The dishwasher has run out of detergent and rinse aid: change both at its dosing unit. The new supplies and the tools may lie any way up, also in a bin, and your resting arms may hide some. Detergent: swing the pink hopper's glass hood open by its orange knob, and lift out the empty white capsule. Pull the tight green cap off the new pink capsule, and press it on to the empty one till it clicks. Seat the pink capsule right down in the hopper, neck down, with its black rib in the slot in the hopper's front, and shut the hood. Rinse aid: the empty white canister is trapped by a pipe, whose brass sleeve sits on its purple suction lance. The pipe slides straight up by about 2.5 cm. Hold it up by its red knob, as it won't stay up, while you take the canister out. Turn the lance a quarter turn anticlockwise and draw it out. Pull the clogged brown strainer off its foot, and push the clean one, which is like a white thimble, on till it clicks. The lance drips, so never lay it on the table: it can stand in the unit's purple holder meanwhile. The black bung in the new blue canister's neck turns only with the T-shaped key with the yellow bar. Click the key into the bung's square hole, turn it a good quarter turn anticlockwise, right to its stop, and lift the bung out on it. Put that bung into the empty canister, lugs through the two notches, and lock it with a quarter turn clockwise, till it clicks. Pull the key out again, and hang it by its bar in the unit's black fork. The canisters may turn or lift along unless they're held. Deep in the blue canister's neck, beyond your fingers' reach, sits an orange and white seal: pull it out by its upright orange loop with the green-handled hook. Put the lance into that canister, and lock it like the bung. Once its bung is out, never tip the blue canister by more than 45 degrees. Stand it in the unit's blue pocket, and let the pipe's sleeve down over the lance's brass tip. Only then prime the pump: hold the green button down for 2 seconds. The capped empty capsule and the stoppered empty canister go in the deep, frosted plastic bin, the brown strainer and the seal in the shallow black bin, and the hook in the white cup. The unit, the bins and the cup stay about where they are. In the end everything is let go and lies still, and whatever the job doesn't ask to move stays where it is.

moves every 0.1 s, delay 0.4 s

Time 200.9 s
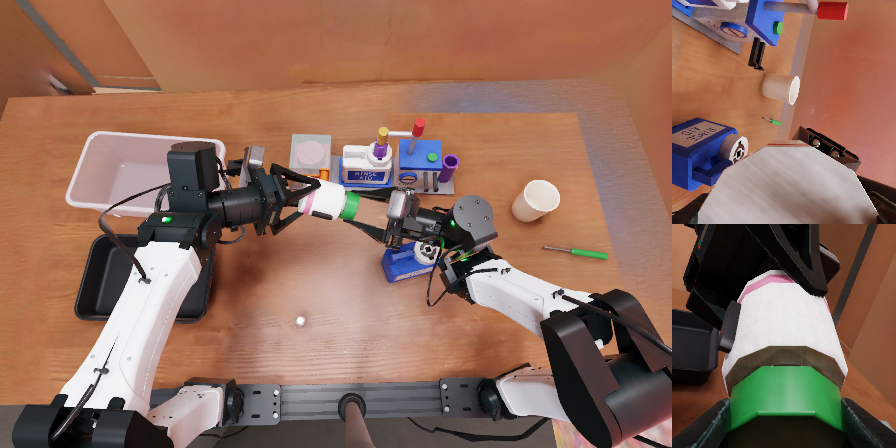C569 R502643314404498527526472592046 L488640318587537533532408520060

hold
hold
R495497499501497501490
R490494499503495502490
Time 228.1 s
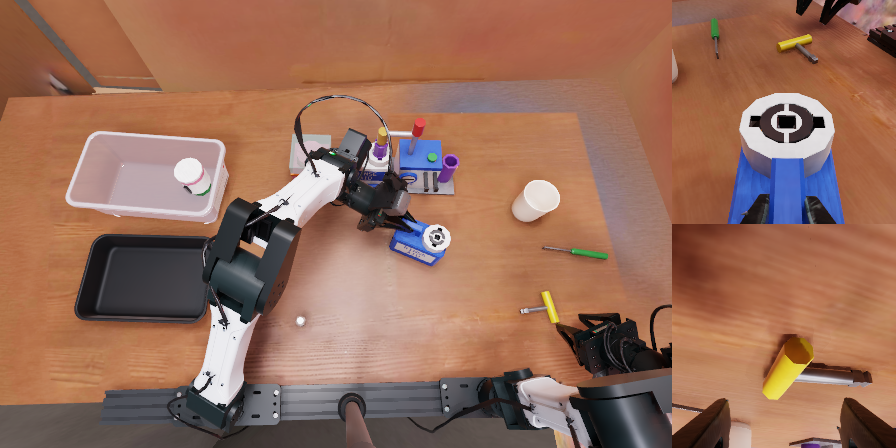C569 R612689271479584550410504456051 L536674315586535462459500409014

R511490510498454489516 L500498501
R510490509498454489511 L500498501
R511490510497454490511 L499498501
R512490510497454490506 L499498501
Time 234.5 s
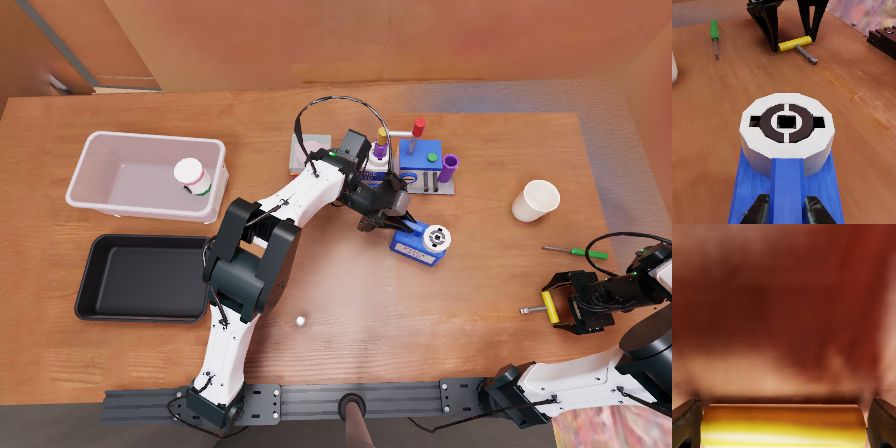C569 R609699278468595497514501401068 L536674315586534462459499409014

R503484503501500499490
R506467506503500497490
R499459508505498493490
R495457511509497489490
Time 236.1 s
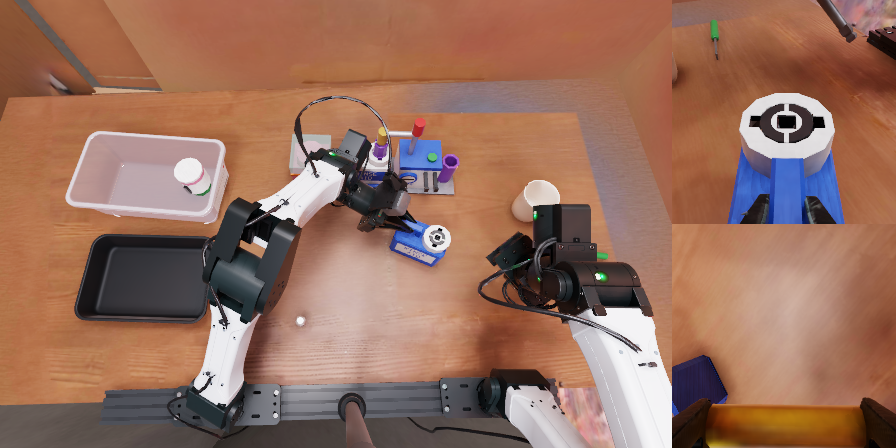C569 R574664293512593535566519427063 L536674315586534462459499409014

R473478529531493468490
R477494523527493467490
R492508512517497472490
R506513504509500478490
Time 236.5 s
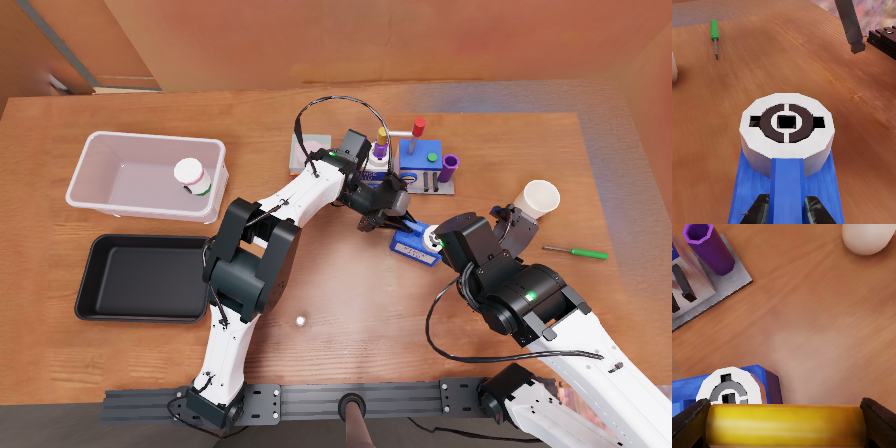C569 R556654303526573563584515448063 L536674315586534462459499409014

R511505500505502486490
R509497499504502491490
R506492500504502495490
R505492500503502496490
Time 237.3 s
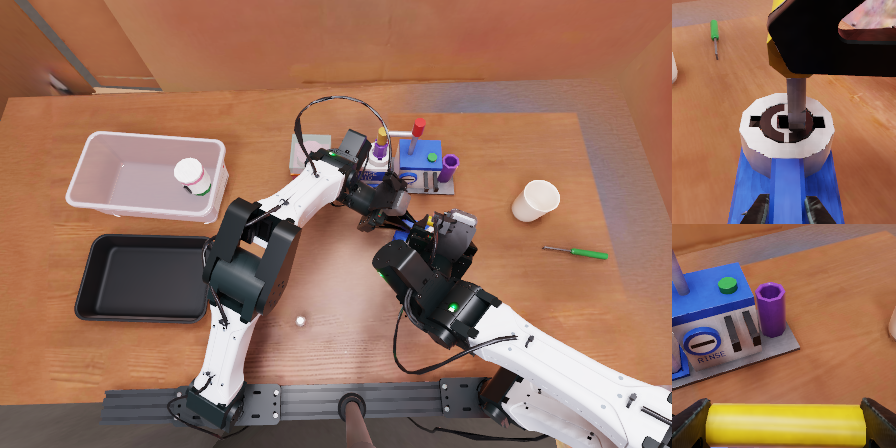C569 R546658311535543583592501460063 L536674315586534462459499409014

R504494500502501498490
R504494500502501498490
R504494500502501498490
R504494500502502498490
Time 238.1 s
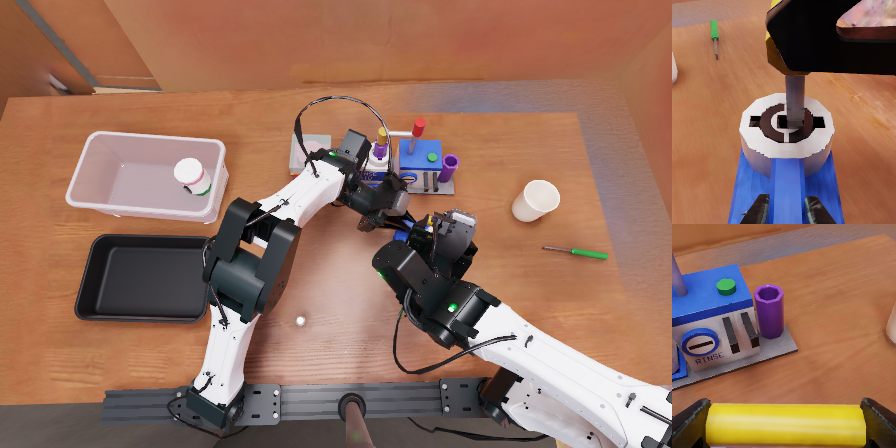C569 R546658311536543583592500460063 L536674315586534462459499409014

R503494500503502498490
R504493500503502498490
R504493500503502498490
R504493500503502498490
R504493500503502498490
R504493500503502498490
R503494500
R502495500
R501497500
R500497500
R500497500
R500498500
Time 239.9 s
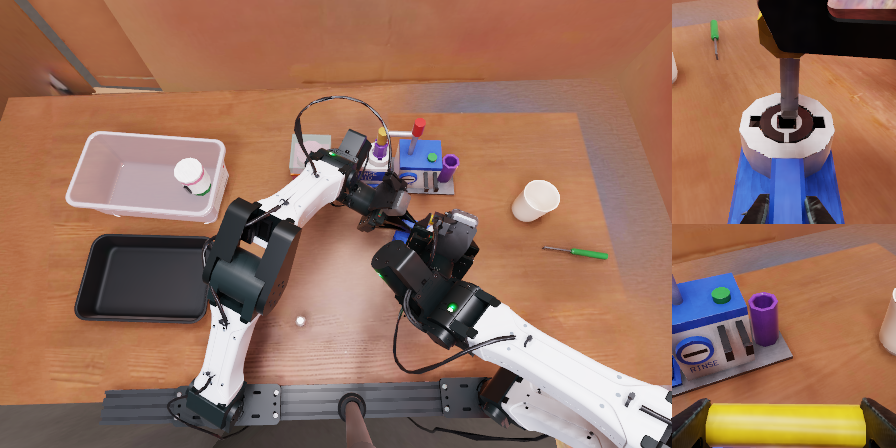C569 R547657311538540583591499458063 L536674315586534462459499409014

R501517498494501502490
R501523495490499501490
R501529492487497500490
R500534490484496500490
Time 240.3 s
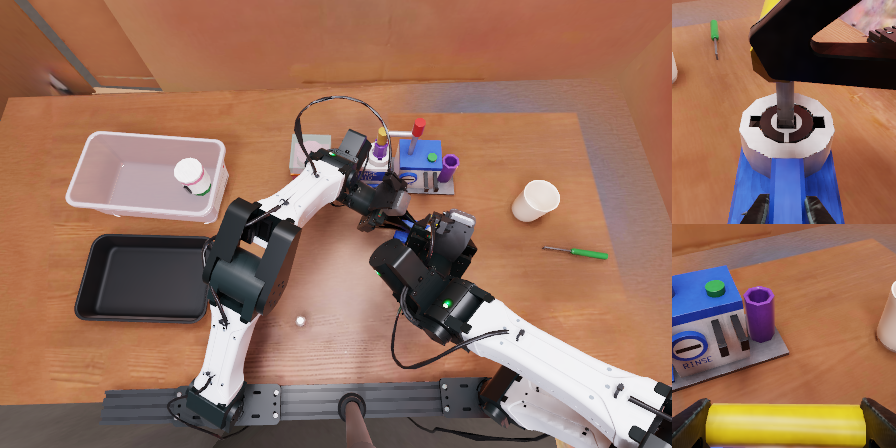C569 R548659312540541582590498457063 L536674315586534462459499409014

R500530490485496500490
R501529491486496499490
R499529490487496498490
R498529490487496498490
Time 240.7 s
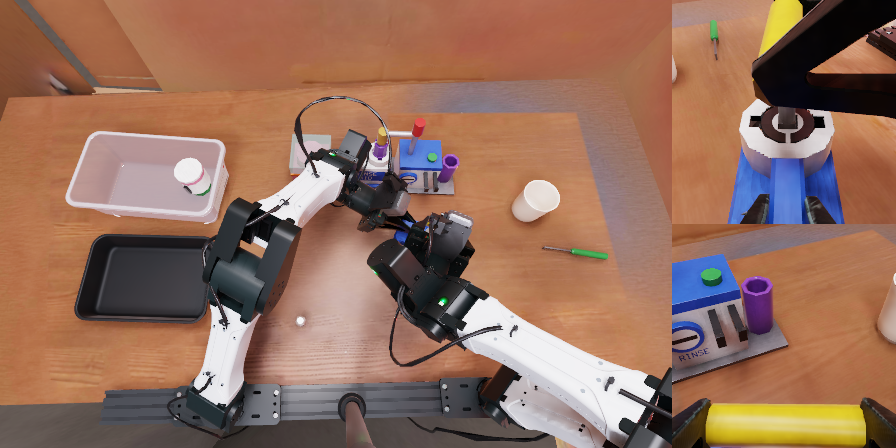C569 R548661312540543581590497457063 L536674315586534461459499409014

R498521493491497498490
R499514497494498499490
R500506500498500500490
R499500502500500501490
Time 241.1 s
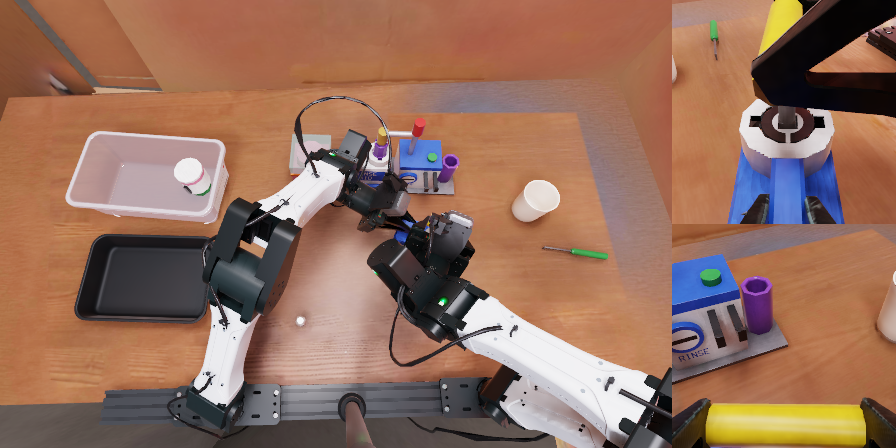C569 R548661311541543581590497456063 L536674315586534461459499409014

hold
hold
hold
hold
hold
R499501501
R499501501
hold
R499501501
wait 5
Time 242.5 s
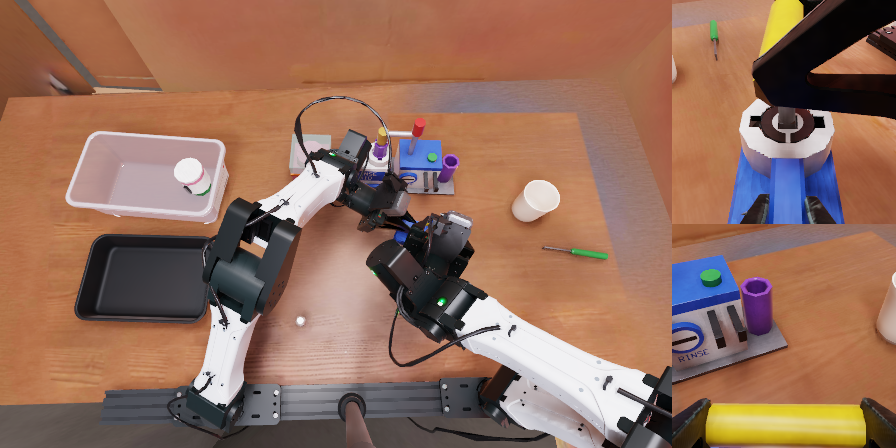C569 R547661311541542581590497456063 L536674315586534461459499409014

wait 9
R500499501501488501490
R501496502501476501490
R502496498500467498490 L501499498
R500497495499461492490 L503499495
R498497495500460489490 L503500496
R496497496502459488490 L503500496
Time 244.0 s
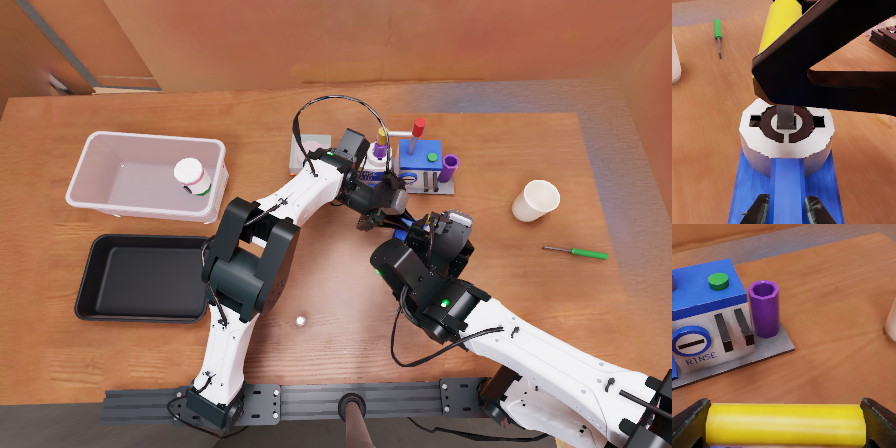C569 R547661313535542584592502461063 L535674316586534463460499408014

R495496496504459489490 L501499498
R495496496505459490490
R495493497506459490490
R495490498508459491490
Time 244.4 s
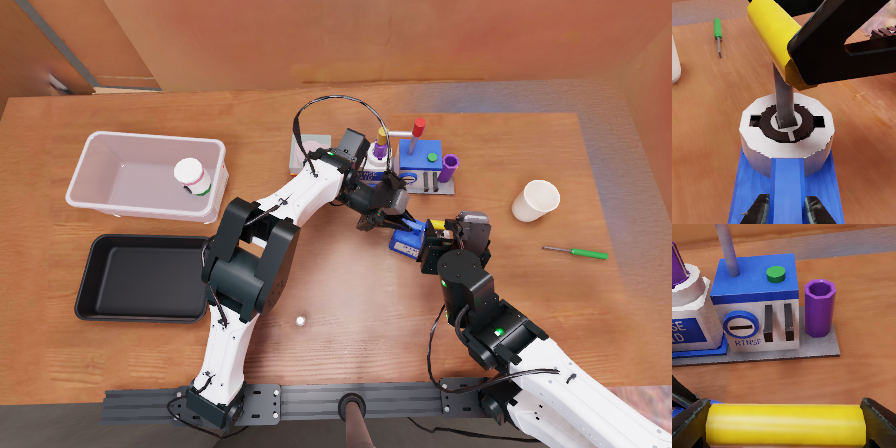C569 R548661313500543590600506497063 L535674316586534462460499408014

R495490498509459492490
R496490499510459492490
R497490499511459493490
R498490498512459493490
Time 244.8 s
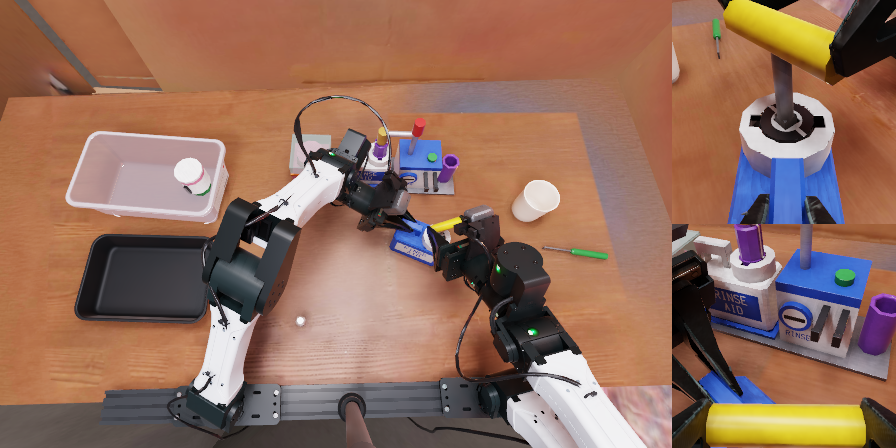C569 R547661312464543583592504538063 L536674315586534462460499408014

R498490499513460494490
R499490500516460495490
R500491501519461495490
R500492503522460496490
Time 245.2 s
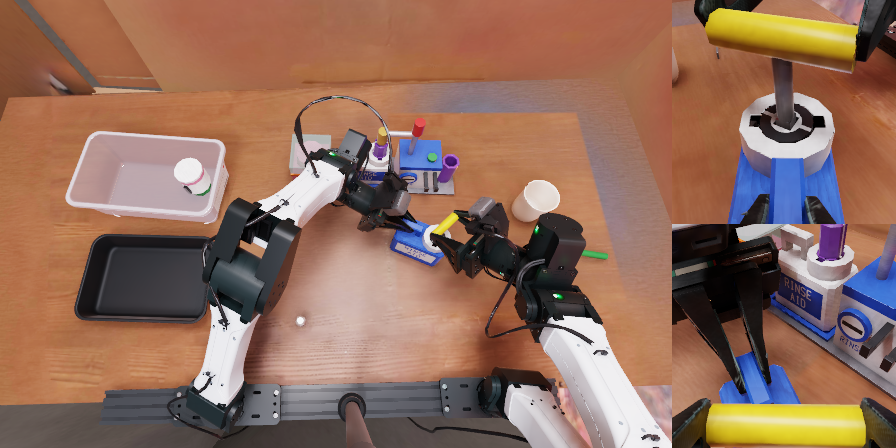C569 R547661312433543561569506572063 L536674315586534462460499409014

R501492504525471496490 L499500503
R501494506526482496490 L498500504
R499496502521502494490 L499500502
R497499499516515492490
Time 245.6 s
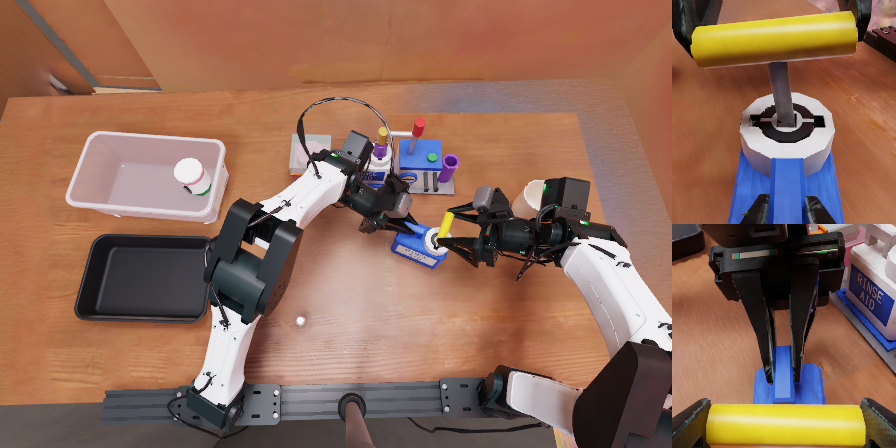C569 R547661311414543528536513592063 L536674314585534460458499409014

R500494496509516492490 L501500498
R508491496497516495490 L505500492
R509487501496511497490 L504500493
R508485502498508497490 L503500494
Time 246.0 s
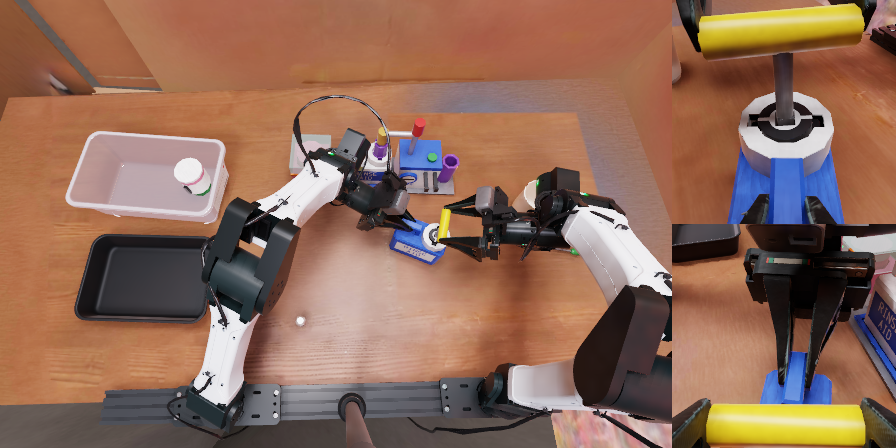C569 R545661312410537524525498597063 L535674317586535463461500408014

R504483500500505497490 L504500494
R502478499502503498490 L504500494
R501475499502502498490 L504499494
R501474499502501498490 L504500494
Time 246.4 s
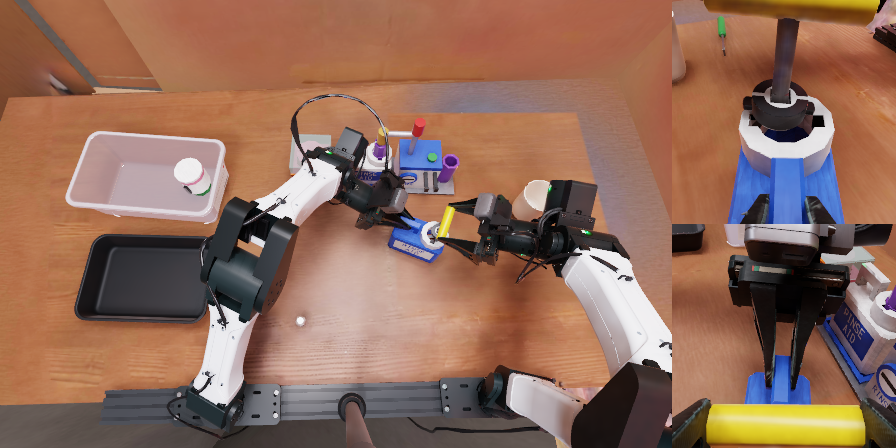C569 R546657312416539537536491593063 L535674317586535463461500408014

R501480500503501498490 L504499494
R501486500504501498490 L504499494
R498496496500500498490 L504500494
R495503494497499499490 L504500494
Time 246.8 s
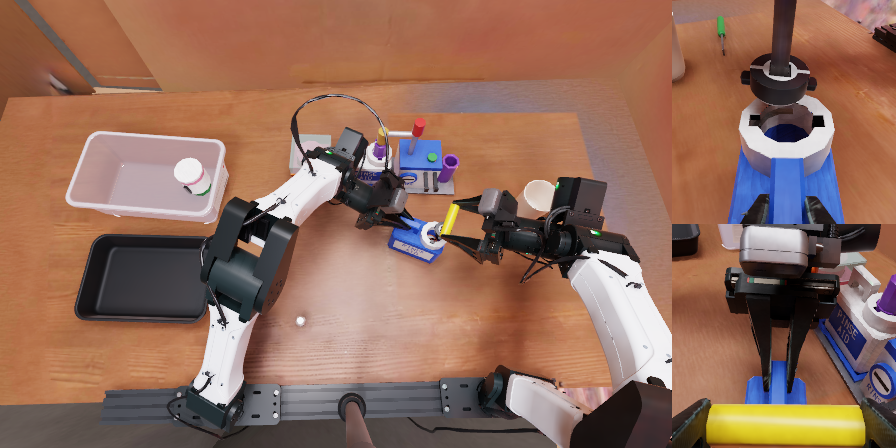C569 R547653311417540538538493592063 L535674317586535463461500408014

R496502495 L504500494
R497502496 L504499494
R497501496 L504499494
R497501497 L504500495
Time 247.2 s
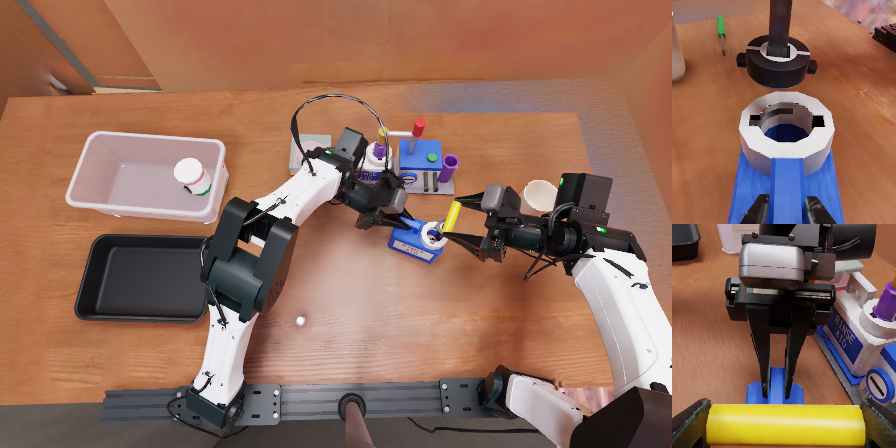C569 R547651311417540538538493592063 L535674317586535463461500408014

R497501497 L504500494
R497501497 L504500494
R497501497 L504499494
R498501497 L504500494
R498501497 L504500494
R498501497 L504500494
R498500497 L504500494
R498500497 L503499495
R498500497 L503500495
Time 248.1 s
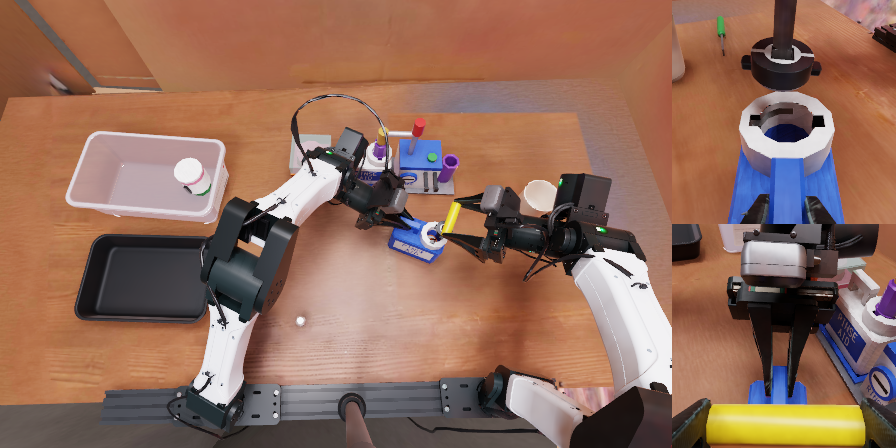C569 R547651311417540538538494592063 L535674317586535463461500408014

R498500497 L501500497
R498500497
R498500498
R498499498
R499499499
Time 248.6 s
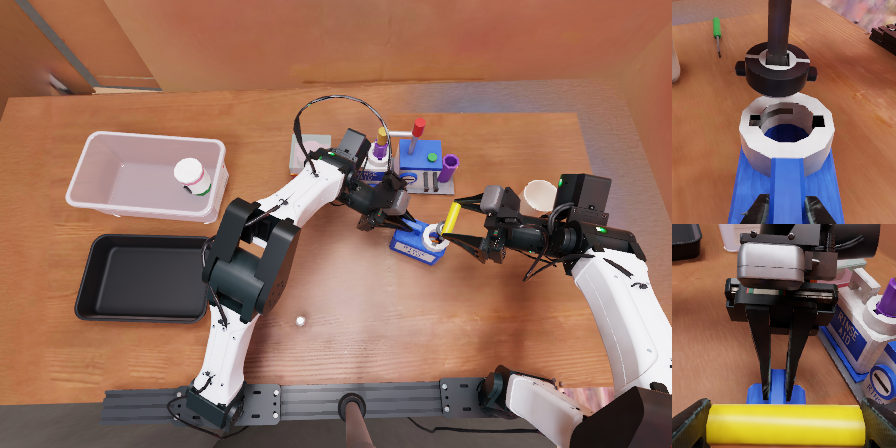C569 R547652311417541537538494592063 L536674316586535462460500408014

R499499499
R499498499
R499498499
R500498499
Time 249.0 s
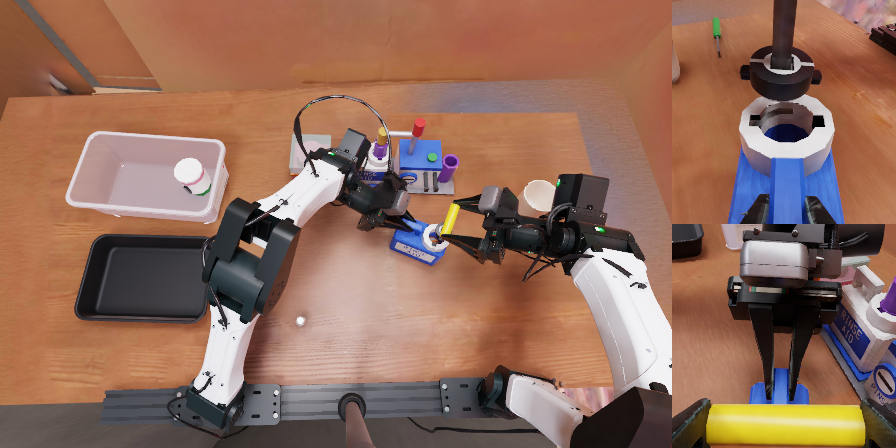C569 R546652311417542537538495592063 L536674316586535462460500408014

R500498499
R500498499
R500498499
R509485498503502501490
R518471497506504501490
R542476497508507501490
R561486497510509502490
R559518504509513503490
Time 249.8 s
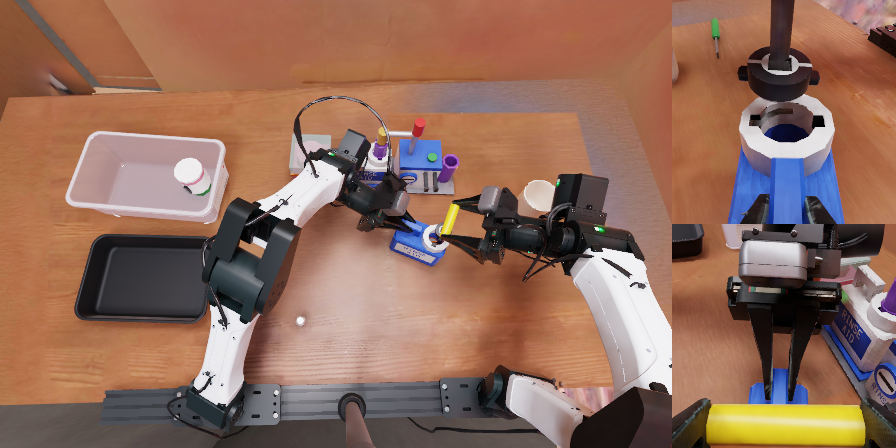C569 R546652310417542536538496592063 L535674315586534462460500409014

R549543513511515503490
R533557513506516506490
R523562511498518512490
R511551504492513514490
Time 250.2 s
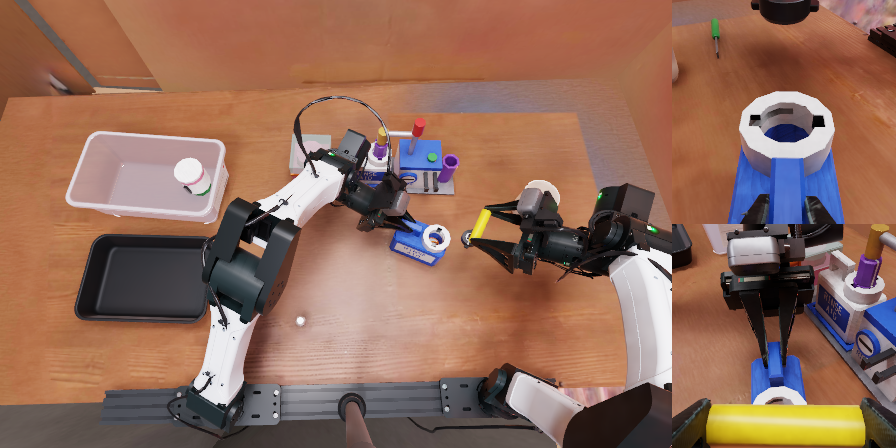C569 R561649307421541545550501587063 L535674315586534462460500409014

R502542496487509516490
R499532495491505512490
R499527496494503509490
R499523495495502507490
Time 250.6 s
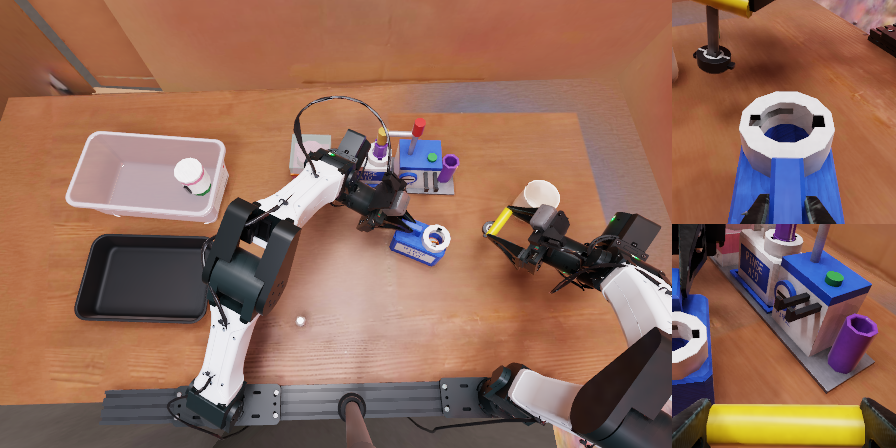C569 R574666314431534564563485576063 L535674315586534462460500409014

R499520495497501506490
R499516495498501505490
R499515495498501504490
R499510495498501504490
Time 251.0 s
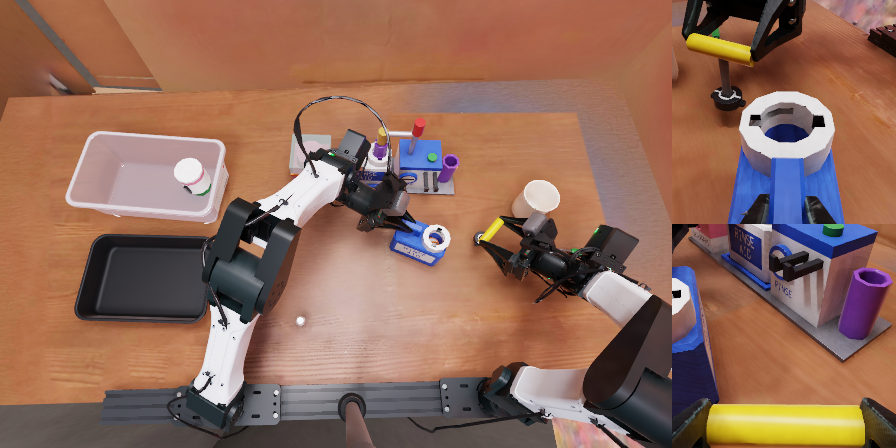C569 R574677314432534565568495574063 L535674315586534462460500409014

R499507496498501504490
R498506497498500503490
R497507497497499502490
R497507497
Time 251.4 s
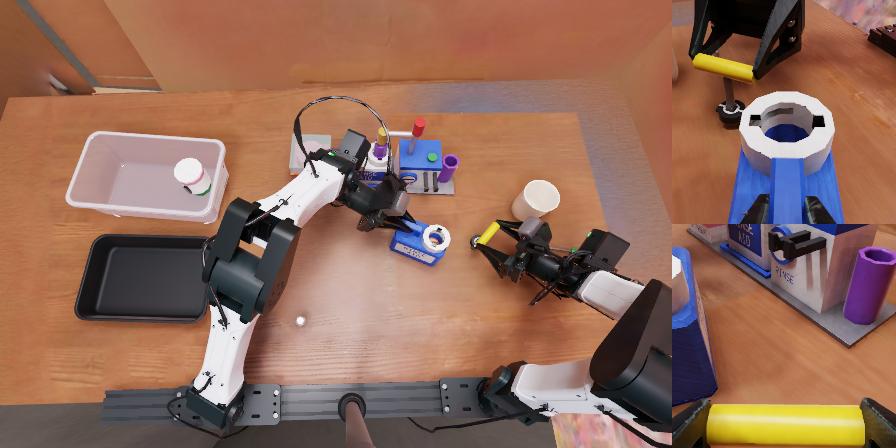C569 R574681314432533565568497573063 L535674315586534462460500409014

R498505498
R500504500
R500503500
R500503500
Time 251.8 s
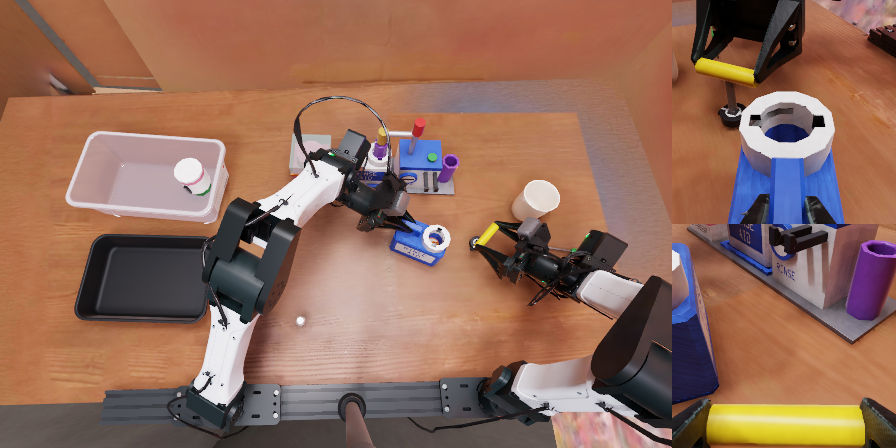C569 R574682314431534564568499573063 L535674315586534462460500409014

R500503500
R500503500
R500503500
R500503500
R500503500
R500503500
R501503500
R501503500
R501503500
R501503500
R501503500
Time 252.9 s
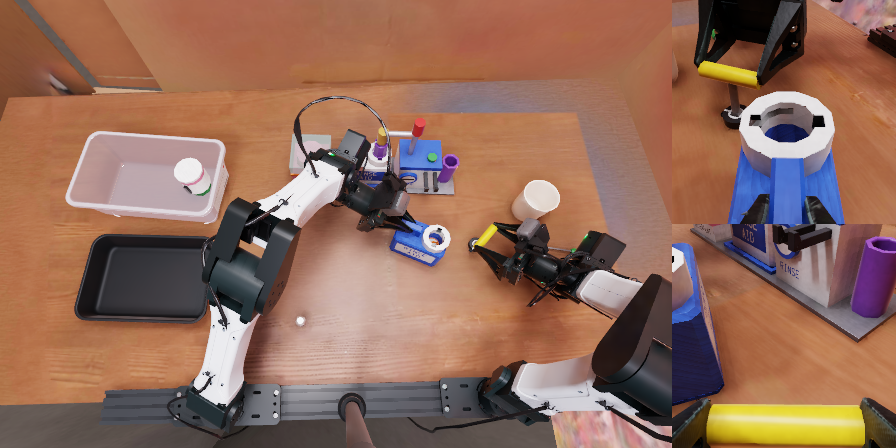C569 R574683314431533564568500574063 L535674315586534462460500409014

R501503500
R501503500
R501503500
R501503500
R501503500
R501503500
R501503500
R501503499
R501503499
R501503499499501499531
R500503499499501499531
R500502499499501499524
R498499499
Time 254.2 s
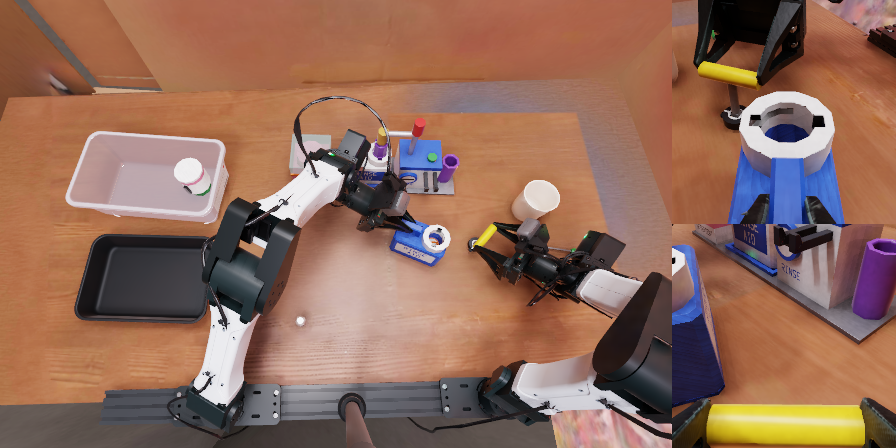C569 R574683314430533564567500574063 L535674315586534462460500409014

R498498498
R497497498
R512487489502500503500
R526477480504501503500
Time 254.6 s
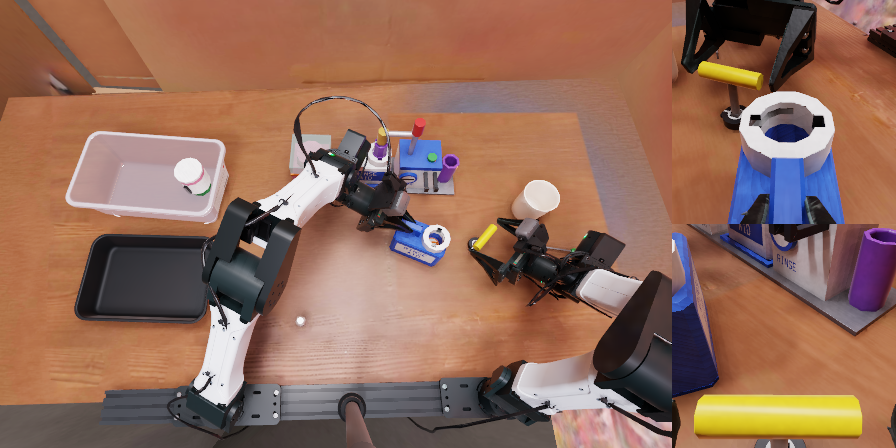C569 R575684314432535564568499573092 L535674315586534462460500409014

R538473486505507500500
R542475496505511495500
R534486498492518502489
R529492498482525508489
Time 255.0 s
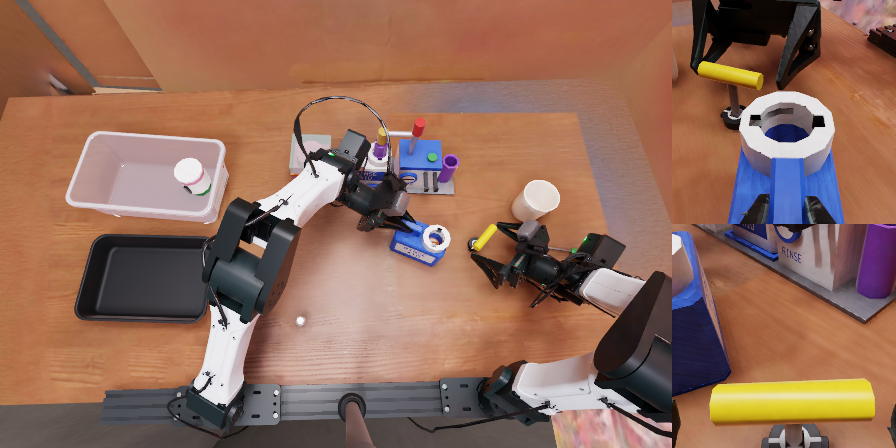C569 R576684310431537562569510572092 L535674315586534462460500409014

R528495500475530514488
R526499498469534521493
R528501498467536523490
R531500498467538521493
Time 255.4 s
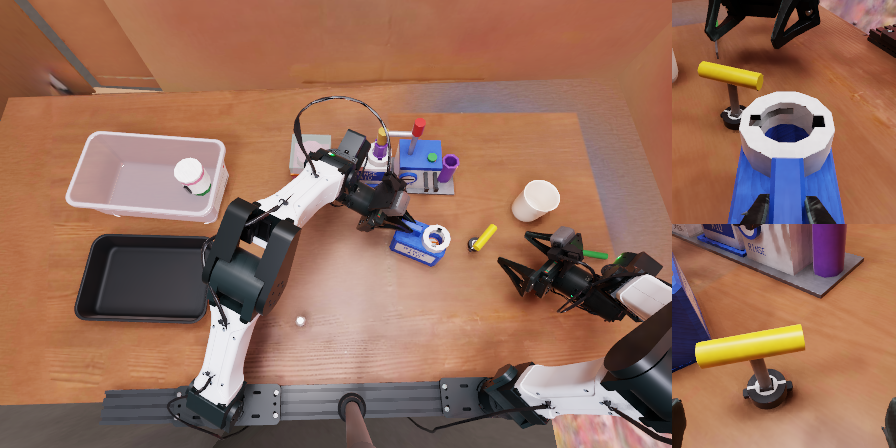C569 R588680308440540569578512561085 L535674315586534462460500409014

R536496500468539518489
R540492502469540516492
R540491502470540515490
R539492502471539514493
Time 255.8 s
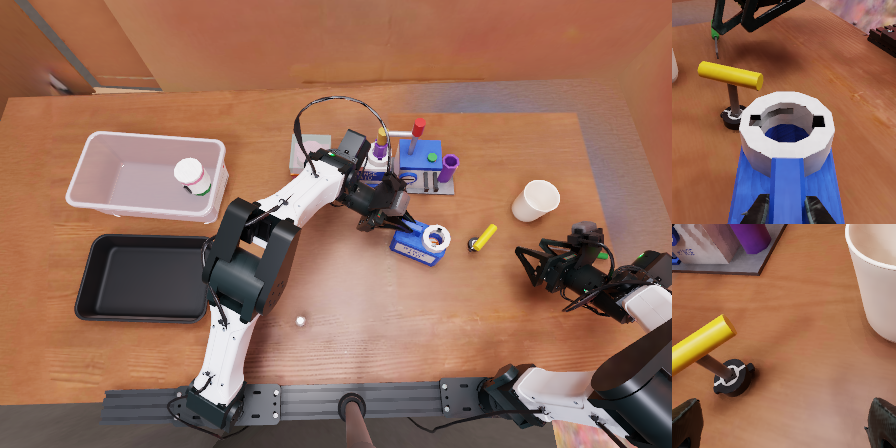C569 R596682308455553572588538527071 L535674315586534462460500409014

R539494502471539514489
R538498501470539514492
R536499501470539514490
R536498501470539512493
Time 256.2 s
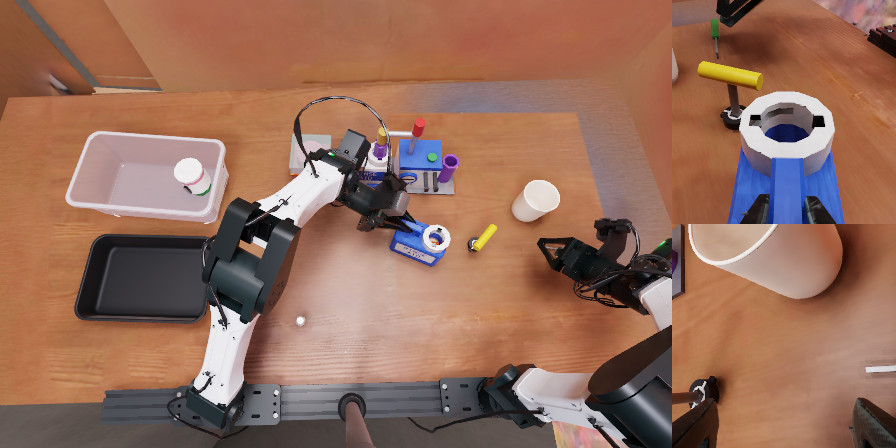C569 R607682308471571564582553478057 L535674315586534462460500409014

R537497501471539511493
R537497501471538511500
R537496501471538510500
R537496501471538509500
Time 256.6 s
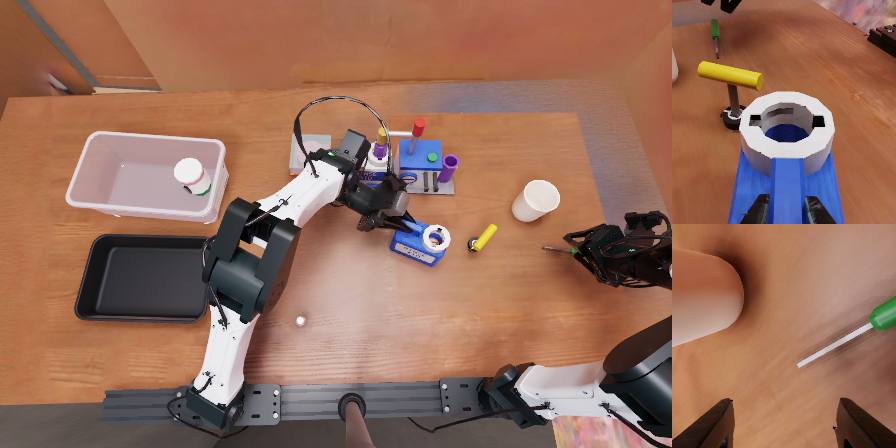C569 R618682308478586546557549434043 L535674315586534462460500409014

R534498501473536508500
R532500502475535506500
R519512502483525503500
R509522501490517500500
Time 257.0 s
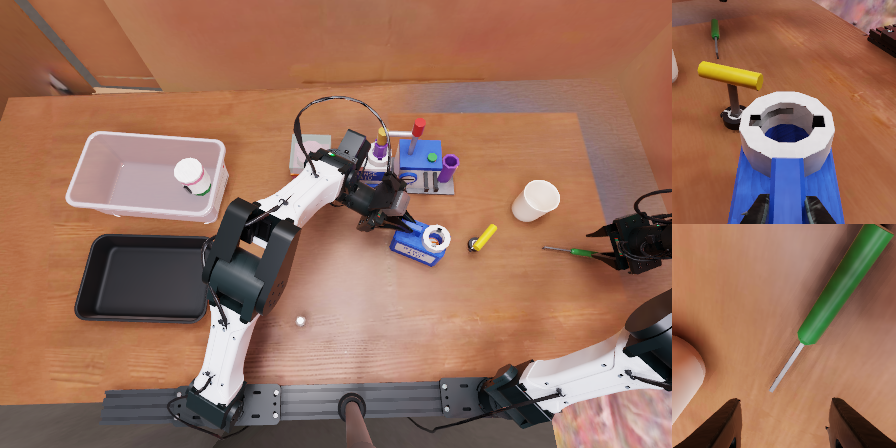C569 R629682308477595522522527406038 L535674315586534462460500409014

R501515499495510499500
R498507498497506500500
R497502497498504500500
R498501497498503500500
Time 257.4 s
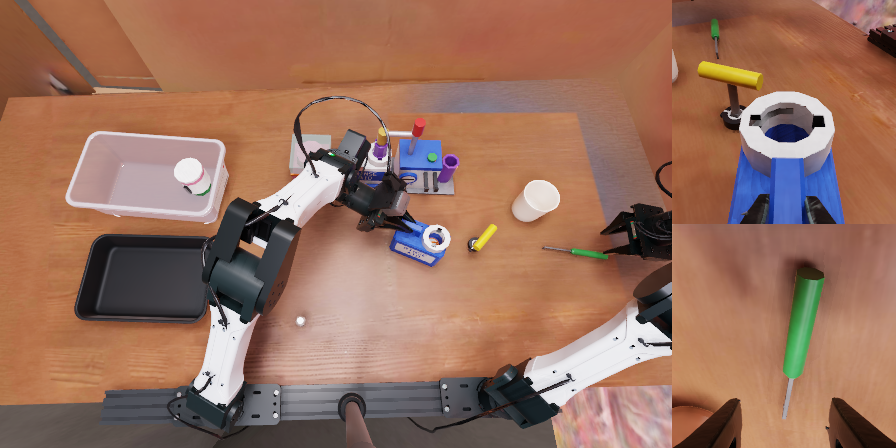C569 R636685309472596506492504400038 L535674315586534462460500409014

R498501497
R498501497
R498501498
R498500498
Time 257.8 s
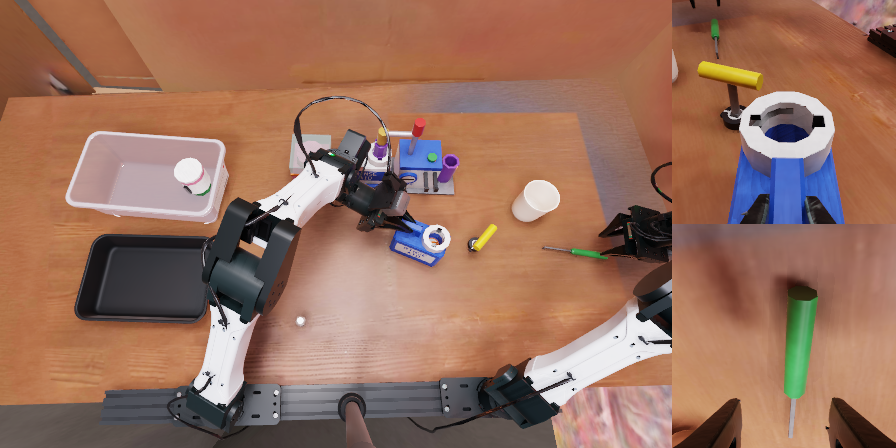C569 R637687309473596505487502401038 L535674315586534462460500409014

R498501498
R498500498
R498500498
R498501498
R498500498
R498500498
R498500498
R498500498
R498501498
R498501498
R498500498
R498500498
R498500498
R498500498
R498500498
R498500498
R498500498
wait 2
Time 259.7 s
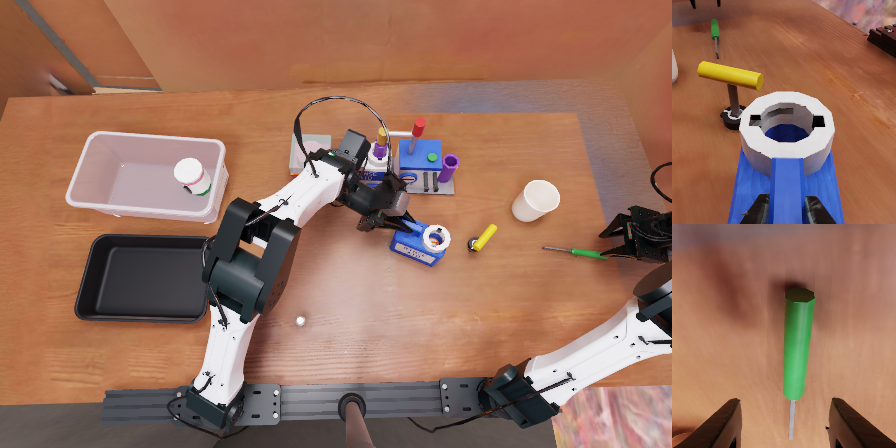C569 R637688309473596505486501401038 L535674315586534462459500409014

hold
hold
hold
R501505497
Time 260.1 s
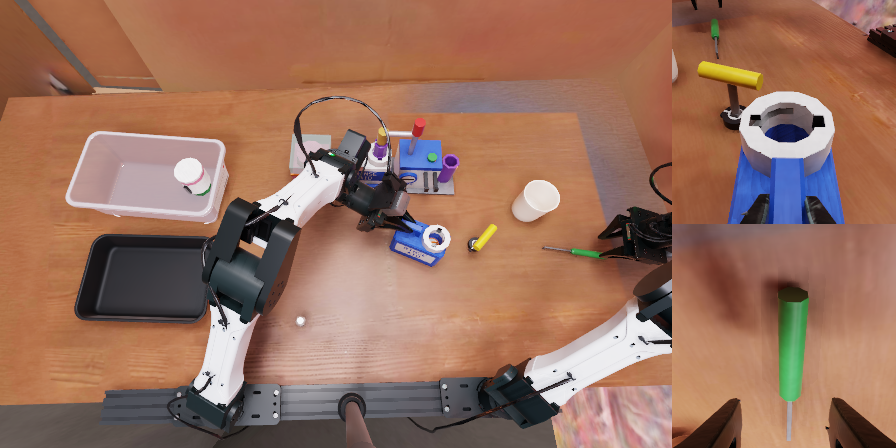C569 R637688308472596504485500401038 L535674315586534462459500409014

R503512494500502500500
R500517496500501500500
R496518499
R495518500
R495517500
R496514501
R496514501
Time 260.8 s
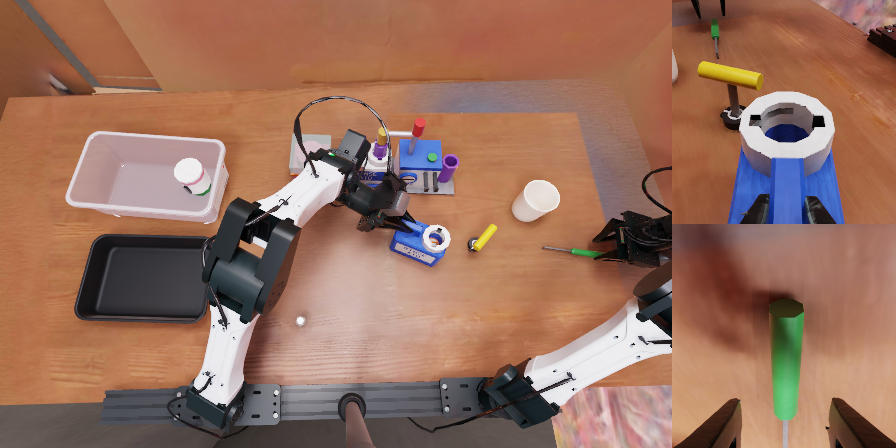C569 R636692308472596504484500401038 L535674315586534462459500409014

R497510500
R498506500
R500505500
R501505501
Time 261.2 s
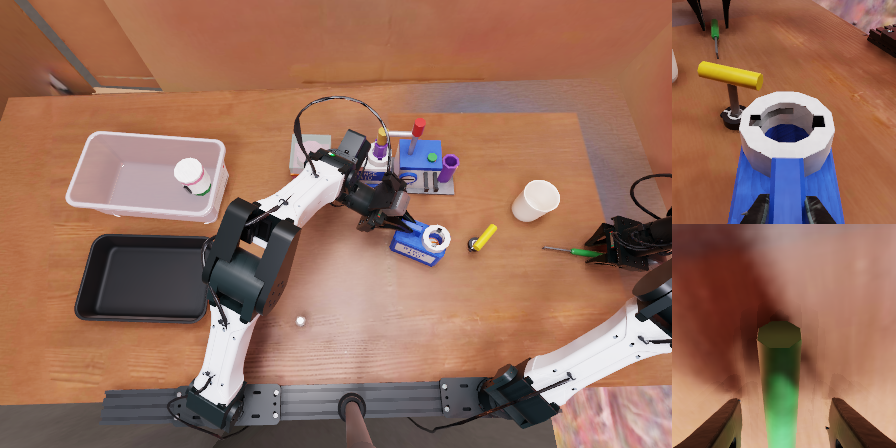C569 R635697307473596504484500401038 L535674315586534462459500409014

R501505501
R501505501
R501505501
R501505501
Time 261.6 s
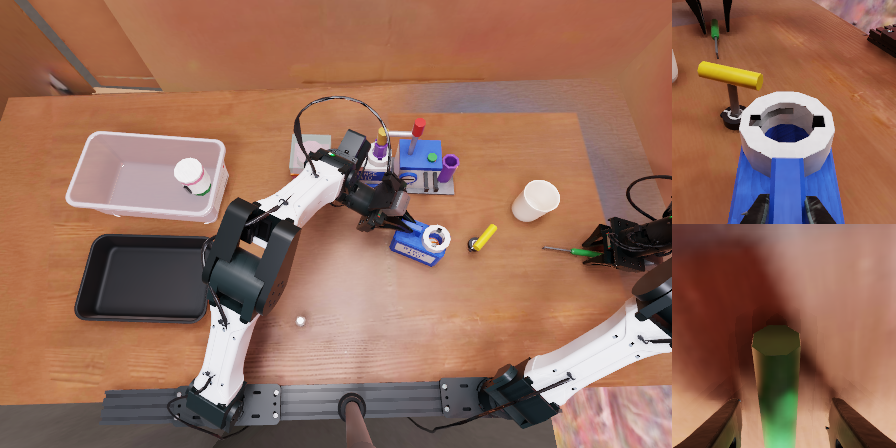C569 R634698307473596504484500401038 L535674315586534462459500409014

R501504501
R501503501
R501503501
R501503501
R501503501500499501462
R501503501500499501462
R501503500500499501487
R501503501500499500488
